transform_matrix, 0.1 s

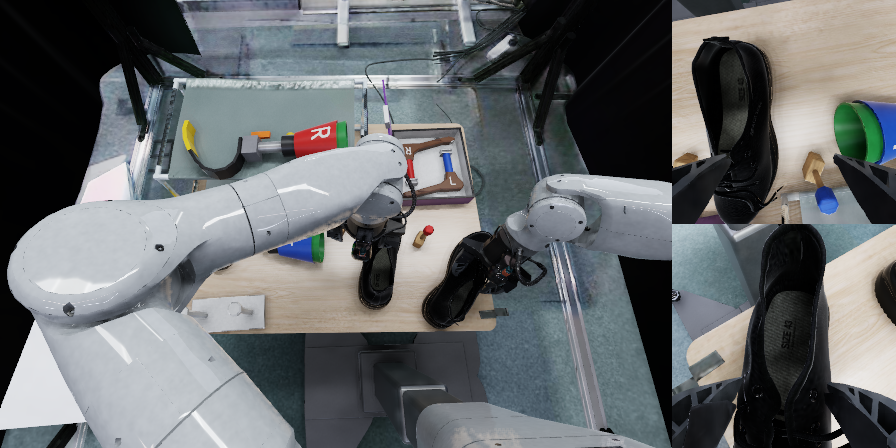R 268 -107 87, -35 24 -90, 56 83 0, 65. L 341 148 158, -9 2 -100, 17 99 0, 77. Camera 165 202 792, 32 0 -95, -1 -100 0
right matrix: -0.748 0.562 -0.353 0.268 0.508 0.827 0.242 -0.107 0.428 0.001 -0.904 0.087; gripper: 0.065
left matrix: -0.982 0.166 -0.088 0.341 0.165 0.986 0.015 0.148 0.089 0.001 -0.996 0.158; gripper: 0.077

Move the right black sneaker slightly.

right matrix: -0.746 0.564 -0.353 0.268 0.508 0.826 0.245 -0.107 0.430 0.004 -0.903 0.087; gripper: 0.024
left matrix: -0.982 0.167 -0.088 0.341 0.166 0.986 0.015 0.148 0.090 0.000 -0.996 0.157; gripper: 0.078
